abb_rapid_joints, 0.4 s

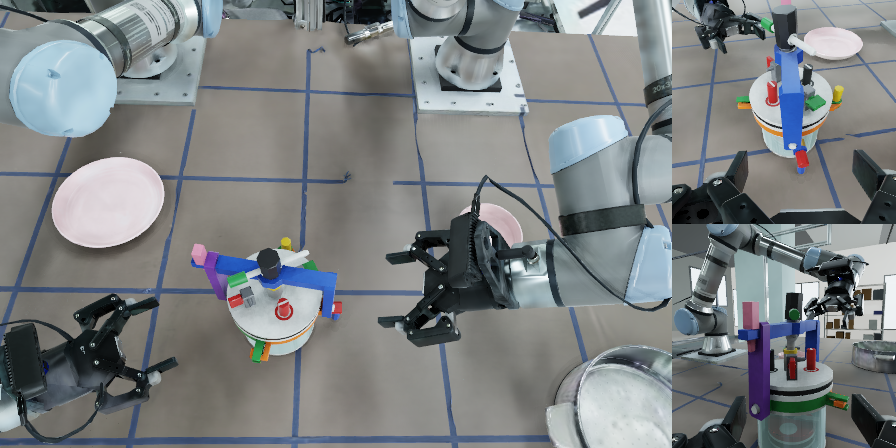R joints 77 -22 35 -14 -39 179, 669 -178 151, -43 90 0, 90 43 0, 88. L joints -83 -119 -86 -87 40 -242, 627 113 196, -13 -79 -60, -99 17 0, 88. Camera 876 14 801, -50 5 -86, 1 100 5
T_ROB_R: MoveAbsJ [76.9,-22.2,35.3,-14.1,-38.9,179.3], vmax, fine, tool0;
T_ROB_R: g_MoveTo 87.6;
T_ROB_L: MoveAbsJ [-82.8,-119.0,-86.2,-86.7,40.1,-242.1], vmax, fine, tool0;
T_ROB_L: g_MoveTo 87.6;

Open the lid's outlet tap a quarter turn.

T_ROB_R: MoveAbsJ [76.5,-21.4,33.8,-13.3,-39.3,179.3], vmax, fine, tool0;
T_ROB_L: MoveAbsJ [-82.3,-118.6,-85.7,-87.8,40.3,-241.5], vmax, fine, tool0;
T_ROB_L: g_MoveTo 87.4;
